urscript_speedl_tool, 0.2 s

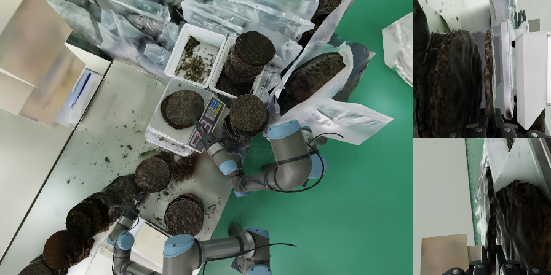R -62 1162 287, -53 23 82, 13 97 -19, 9. L -359 1375 -70, 39 28 88, 17 -96 23, 9. Camera 1415, 0 99 17, 100 0 0

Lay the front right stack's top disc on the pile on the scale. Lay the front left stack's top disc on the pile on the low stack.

speedl(in_tool([-0.044, 0.073, 0.076, 0.19, -0.34, -0.07]), a=5) # right
rq_move(254) # right
speedl(in_tool([0.002, 0.001, -0.001, 0.00, 0.00, 0.00]), a=5) # left
rq_move(255) # left
